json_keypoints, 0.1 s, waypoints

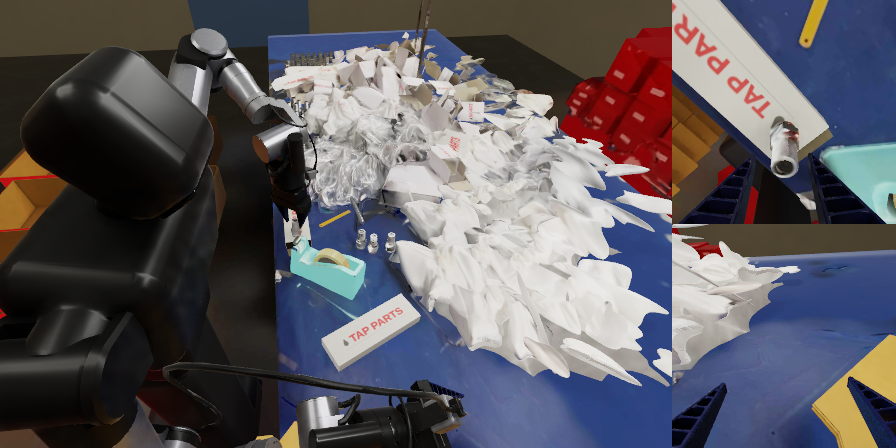R 535 -222 109, 95 15 -27, 15 -99 0, 103. L 206 342 84, 5 7 -100, 82 -58 0, 47. Camera 281 -384 778, 5 71 -70, 100 -6 1
{"right": {"points": [420.9, -239.6, 141.5, 525.3, -160.8, 108.5, 544.5, -282.7, 108.6]}, "left": {"points": [199.7, 332.7, 203.1, 233.0, 322.2, 83.5, 178.1, 360.9, 83.6]}}

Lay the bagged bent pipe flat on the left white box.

{"left": {"points": [198.4, 344.3, 254.8, 232.3, 334.3, 135.4, 178.1, 372.8, 135.3]}}
